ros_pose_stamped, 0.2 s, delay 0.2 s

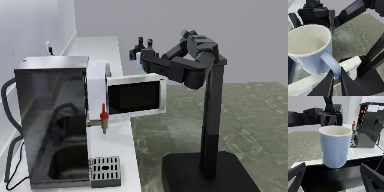R 485 64 353, -3 100 -9, 100 3 0, 99. L 446 200 362, -18 -88 -43, -98 19 1, 11. Base. Camera 643 1984 808, -8 -94 -34, -100 9 0
right_pose: {position: {x: 0.4849, y: 0.0642, z: 0.3528}, orientation: {x: -0.514, y: -0.529, z: -0.469, w: 0.485}}
right_gripper: {position: 0.0985}
left_pose: {position: {x: 0.4461, y: 0.2002, z: 0.3616}, orientation: {x: 0.540, y: -0.651, z: 0.333, w: 0.415}}
left_gripper: {position: 0.0114}
base: {forward: 0.0000, left: 0.0000, turn_left: 0.000}

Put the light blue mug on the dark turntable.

right_pose: {position: {x: 0.4841, y: 0.0883, z: 0.3523}, orientation: {x: -0.514, y: -0.531, z: -0.472, w: 0.481}}
right_gripper: {position: 0.1000}
left_pose: {position: {x: 0.4460, y: 0.2000, z: 0.3626}, orientation: {x: 0.540, y: -0.651, z: 0.334, w: 0.416}}
left_gripper: {position: 0.0000}
